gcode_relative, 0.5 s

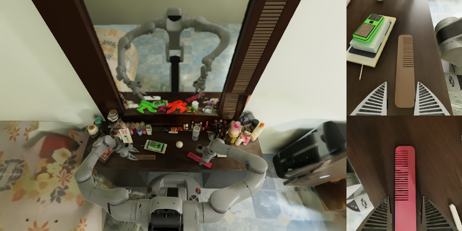R 436 -244 21, 8 15 -99, 87 -50 0, 65. L 469 305 23, 1 -51 -86, -100 -1 0, 59. Camera -91 -46 1468, 56 3 -83, 2 -100 -2

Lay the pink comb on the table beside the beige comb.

T1 G91 G1 X0.6 Y-0.2 Z0.3 A-0.1 B0.0 C-0.1 S27.3
T2 G91 G1 X-0.8 Y30.6 Z69.9 A-6.4 B-10.4 C-4.5 S59.8
